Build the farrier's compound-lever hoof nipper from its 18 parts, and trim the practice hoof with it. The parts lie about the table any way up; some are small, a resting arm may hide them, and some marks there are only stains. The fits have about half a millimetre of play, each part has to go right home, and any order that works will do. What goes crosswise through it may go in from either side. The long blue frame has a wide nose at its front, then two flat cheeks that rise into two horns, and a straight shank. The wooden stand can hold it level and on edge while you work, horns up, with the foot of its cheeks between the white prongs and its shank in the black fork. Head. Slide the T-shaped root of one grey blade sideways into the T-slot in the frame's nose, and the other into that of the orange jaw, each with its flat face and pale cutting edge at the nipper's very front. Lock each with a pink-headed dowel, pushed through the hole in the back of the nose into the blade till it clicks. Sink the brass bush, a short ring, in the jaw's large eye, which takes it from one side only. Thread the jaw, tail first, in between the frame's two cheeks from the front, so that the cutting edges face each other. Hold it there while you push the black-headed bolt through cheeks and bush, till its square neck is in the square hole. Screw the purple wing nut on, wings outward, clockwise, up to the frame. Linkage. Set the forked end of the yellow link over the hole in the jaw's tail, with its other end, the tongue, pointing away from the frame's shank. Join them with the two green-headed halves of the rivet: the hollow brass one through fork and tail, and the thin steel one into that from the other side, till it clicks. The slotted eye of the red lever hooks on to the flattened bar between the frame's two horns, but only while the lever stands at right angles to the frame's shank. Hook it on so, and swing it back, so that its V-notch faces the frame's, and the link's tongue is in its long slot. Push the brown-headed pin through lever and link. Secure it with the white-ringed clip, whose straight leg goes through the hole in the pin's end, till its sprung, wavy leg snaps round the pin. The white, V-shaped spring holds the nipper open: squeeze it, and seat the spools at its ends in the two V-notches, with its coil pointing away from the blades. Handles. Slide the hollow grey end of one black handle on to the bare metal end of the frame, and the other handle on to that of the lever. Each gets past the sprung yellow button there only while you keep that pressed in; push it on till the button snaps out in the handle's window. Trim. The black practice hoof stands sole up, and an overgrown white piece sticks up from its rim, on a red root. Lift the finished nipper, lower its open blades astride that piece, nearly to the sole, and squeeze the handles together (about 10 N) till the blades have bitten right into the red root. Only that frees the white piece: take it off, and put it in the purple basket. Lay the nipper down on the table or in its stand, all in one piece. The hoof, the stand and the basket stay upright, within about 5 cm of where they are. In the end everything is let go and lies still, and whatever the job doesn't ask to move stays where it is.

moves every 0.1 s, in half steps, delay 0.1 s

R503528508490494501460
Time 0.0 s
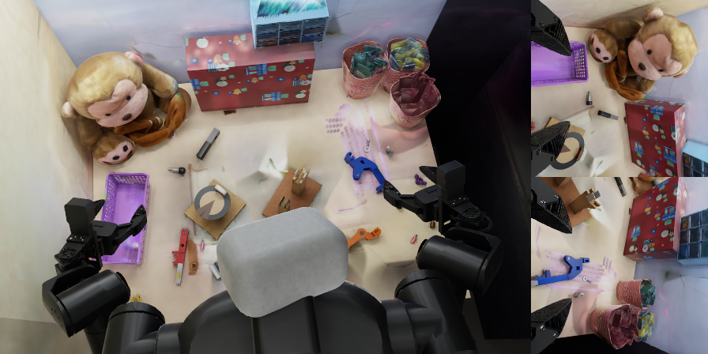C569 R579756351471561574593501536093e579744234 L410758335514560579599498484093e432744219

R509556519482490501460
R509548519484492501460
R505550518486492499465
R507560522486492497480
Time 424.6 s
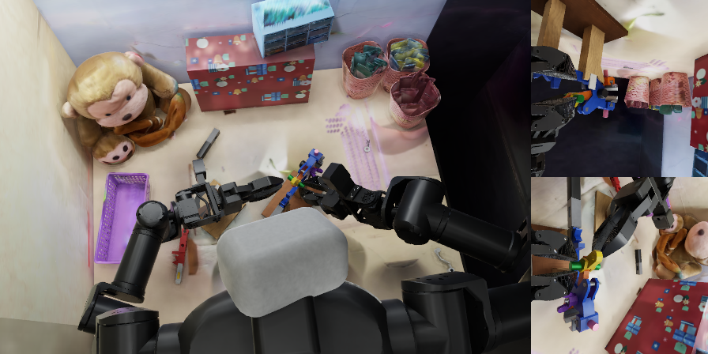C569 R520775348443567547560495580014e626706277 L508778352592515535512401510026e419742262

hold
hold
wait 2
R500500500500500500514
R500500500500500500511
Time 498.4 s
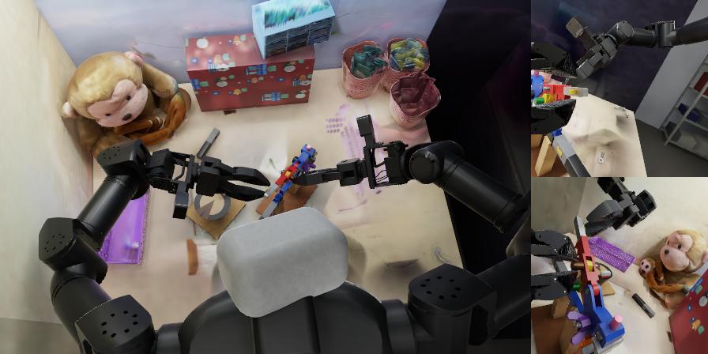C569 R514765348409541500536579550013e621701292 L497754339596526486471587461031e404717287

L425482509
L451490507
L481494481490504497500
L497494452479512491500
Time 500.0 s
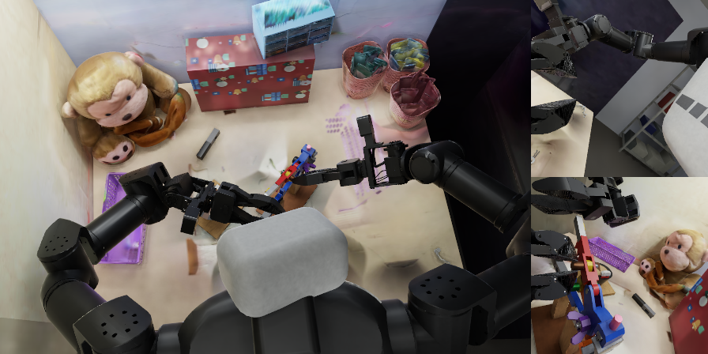C569 R514765348409541500536579550013e621701292 L510750316595509470473573438031e401718283

L538508464486502499500
L549512459480502503500
L558512448478504505500
L539506462486504501500
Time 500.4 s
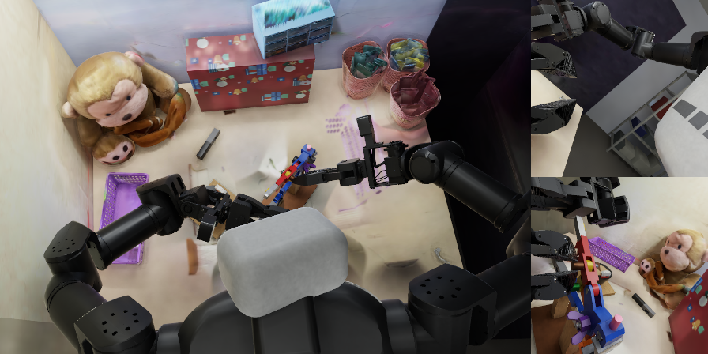C569 R514765348409541500536579550013e621701292 L519751309594506467471565430031e403721282

L536512466484500505500
L546524465479496511500
L549524457479498511500
L546532465477496517500
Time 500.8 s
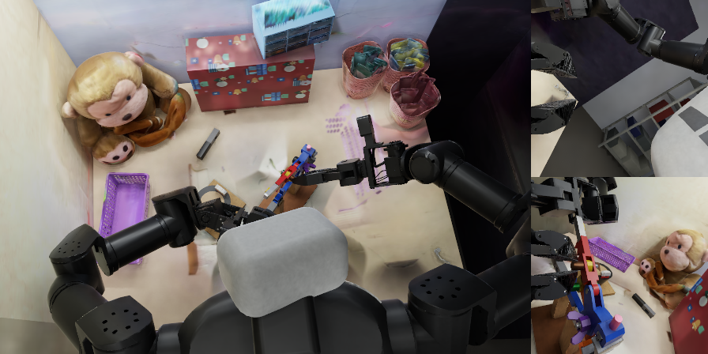C569 R514765348409541500536579550013e621701292 L528755302594507468469554422031e404723281

L548542471476492523500
L530526476485496515500
L521530483489494515500
L524550494486488525500e501506492
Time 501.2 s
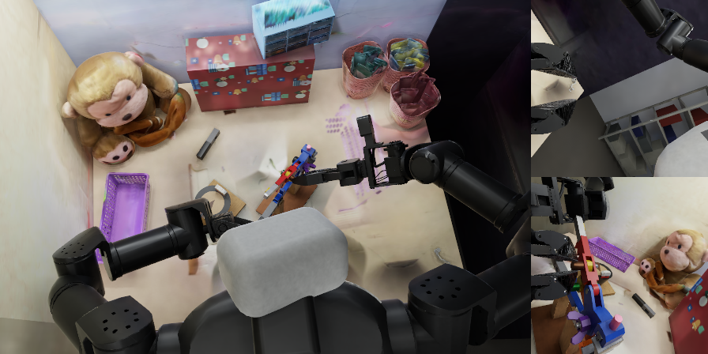C569 R514765348409541500536579550013e621701292 L535763298594516471467539414031e404723280

L520556493484488531500
L516552499486486531500
L507552508490484531500
L501552508492486532500
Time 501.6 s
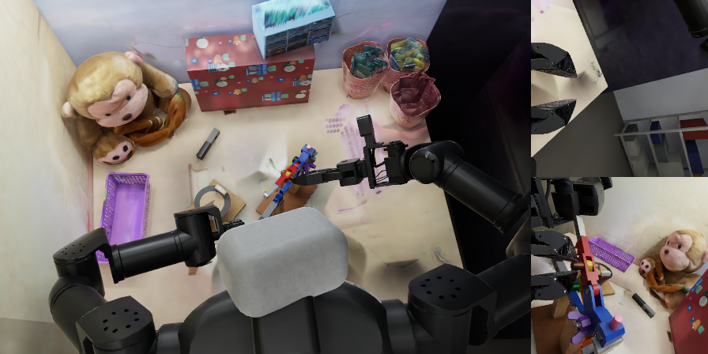C569 R514765348409541500536579550013e621701292 L539775299591534479470523407031e404724280

L489552513494486532500
L481552519494486532500
L468552524496486530500e502500502
L462548528496486528500e502500500
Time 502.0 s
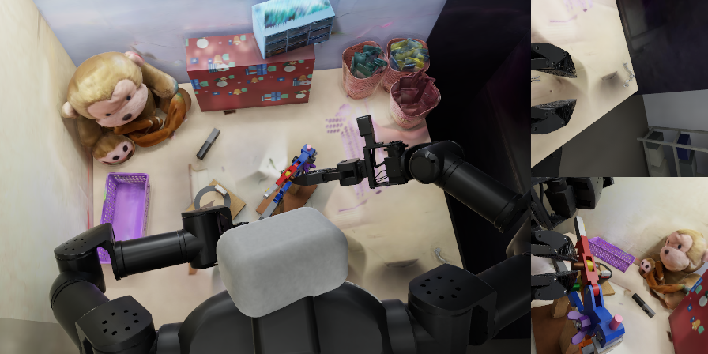C569 R514765348409541500536579550013e621701292 L535787303583554486476511404031e405723282

L471530518497490520500
L473524516499490518500
L473524518499490520500
L473522518499492520500
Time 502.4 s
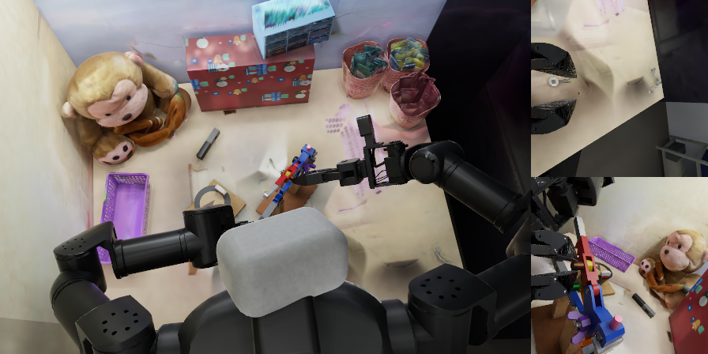C569 R514765348409541500536579550013e621701292 L528796306573567491483506402031e405722283

L487508513499496510500
L491508509499494510500
L487514509499492516500
L490510507501494514500
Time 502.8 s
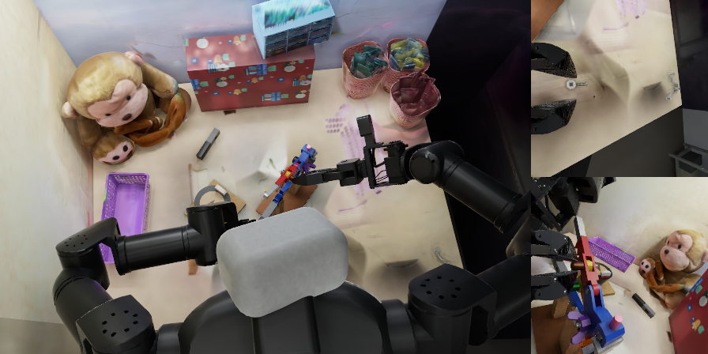C569 R514765348409541500536579550013e621701292 L524799309566575494488503401031e406722285

L493504508501494510500
L494506506499496510500
hold
L500502504499496508500
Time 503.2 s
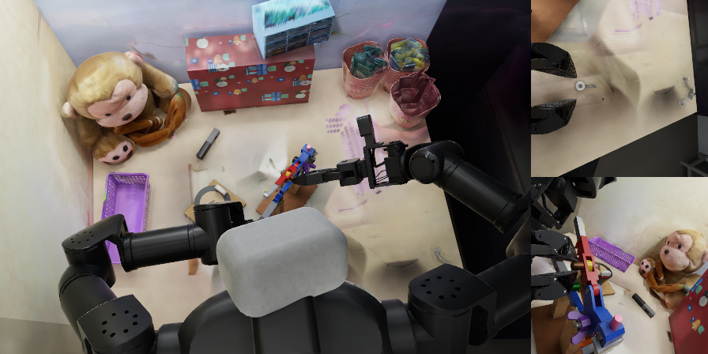C569 R514765348409541500536579550013e621701292 L522801310560580496491502400031e409723287

L494508504499492516500
L500506502499492516500
L504504502499494514500
L502502502499496508500
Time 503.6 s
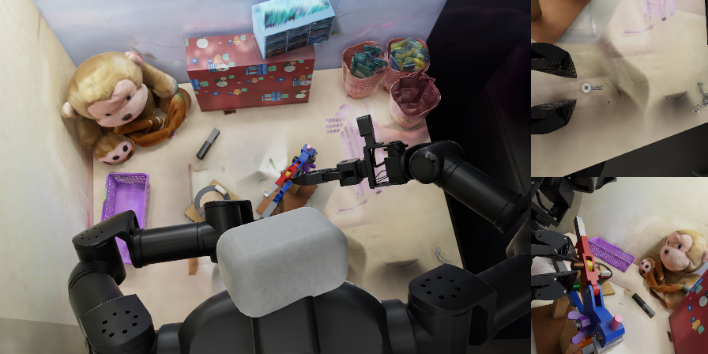C569 R514765348409541500536579550013e621701292 L520803311551586498496500400031e414724289

Le508510497
hold
hold
hold
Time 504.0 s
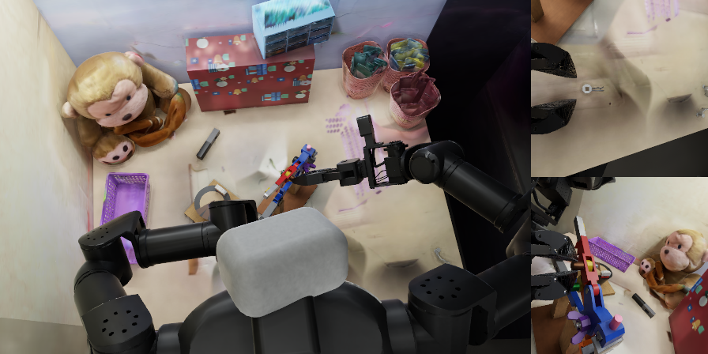C569 R514765348409541500536579550013e621701292 L521803311549587499497500400031e416726289

hold
L514516499
L524530500
L522532495
L514528497
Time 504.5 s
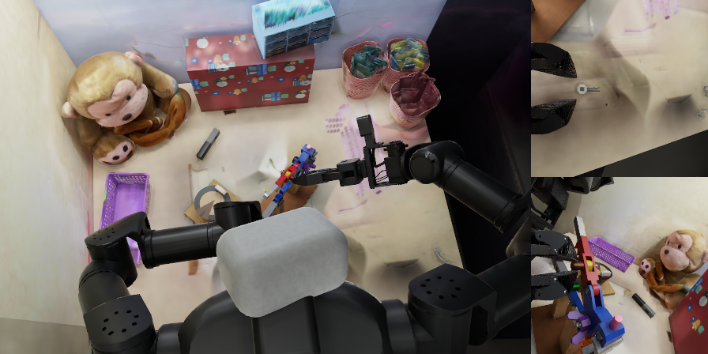C569 R514765348409541500536579550013e621701292 L524806311549587499497500400031e419727289

L512524499
L510522499
L508518499
L506516498
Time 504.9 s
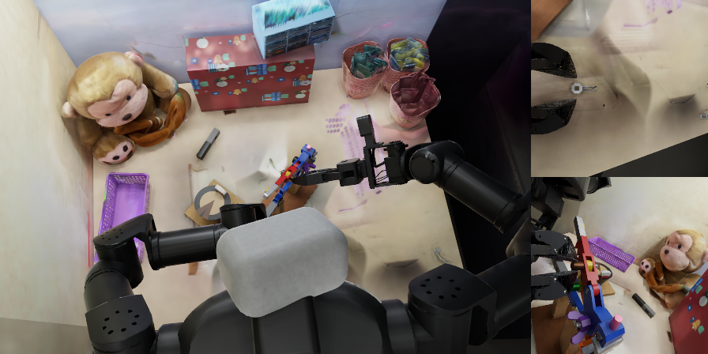C569 R514765348409541500536579550013e621701292 L526811311549587499497500400031e422729289

L506514498
L504508498
L504508500
L504510500
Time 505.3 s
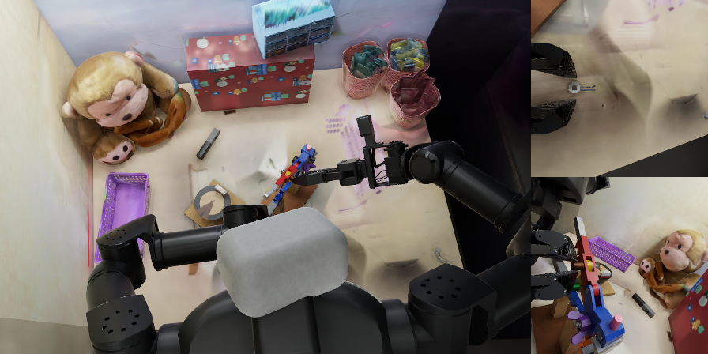C569 R514765348409541500536579550013e621701292 L527812311549587498497500400031e423729289

L506512498
L504510498
L502504498502500500468
L498502500502500500468
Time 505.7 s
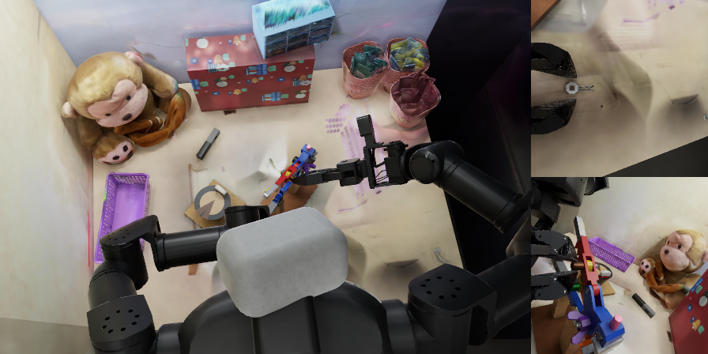C569 R514765348409541500536579550013e621701292 L528814311549587499497500400027e424730289

L498502498500500500478
L498502498500500500484
L498502500500500500484
L498502500500500500484
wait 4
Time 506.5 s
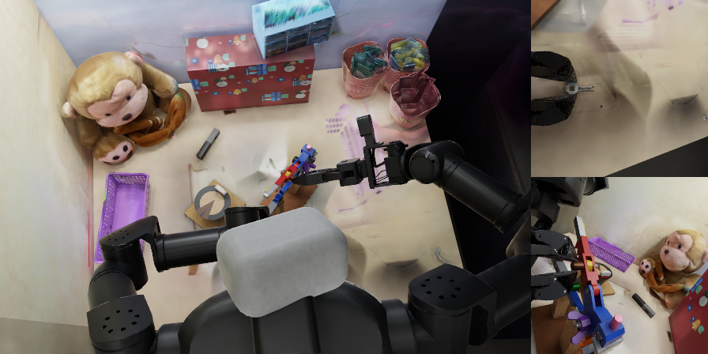C569 R514765348409541500536579550013e621701292 L528814311550587499497501400017e424730288

L500482500
L500462500
L504418504
L503388510
L503372516496502496490
